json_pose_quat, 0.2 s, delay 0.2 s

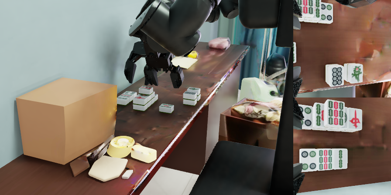R 412 -67 61, -1 48 -88, 100 2 0, 56. L 268 8 91, -1 -48 -88, -100 0 1, 61. Camera -135 1104 478, 38 -86 -35, -92 -40 0
{"right": {"position": [0.412, -0.067, 0.061], "rotation": [0.176, -0.677, -0.693, -0.174], "gripper": 0.056}, "left": {"position": [0.268, 0.008, 0.091], "rotation": [0.176, 0.686, -0.685, 0.171], "gripper": 0.061}}

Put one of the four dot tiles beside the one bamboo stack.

{"right": {"position": [0.426, -0.055, 0.064], "rotation": [0.175, -0.677, -0.693, -0.174], "gripper": 0.055}, "left": {"position": [0.277, 0.026, 0.096], "rotation": [0.175, 0.687, -0.684, 0.172], "gripper": 0.062}}
